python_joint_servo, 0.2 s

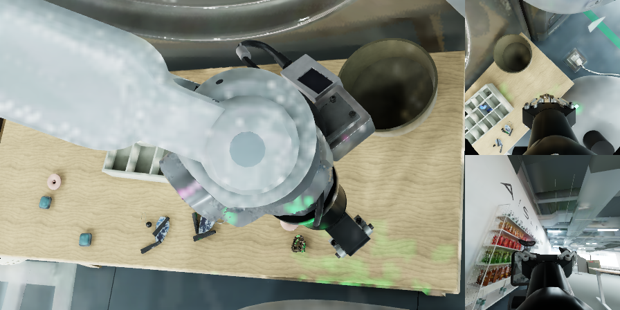R joints -109 55 137 103 44 -19 5, -10 -888 925, 28 -86 44, -96 -25 11, 98. L joints 150 76 -81 -111 -145 27 -50, 283 12 243, -1 0 -100, -68 -73 1, 15. Camera 151 -185 933, 27 45 -85, 16 -89 -42
right.servo_j([-1.896, 0.964, 2.391, 1.794, 0.770, -0.337, 0.087])
right.gripper.move(0.098)
left.servo_j([2.611, 1.322, -1.417, -1.934, -2.535, 0.463, -0.877])
left.gripper.move(0.015)

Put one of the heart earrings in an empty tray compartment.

left.servo_j([2.542, 1.301, -1.444, -1.979, -2.584, 0.475, -0.890])
left.gripper.move(0.009)
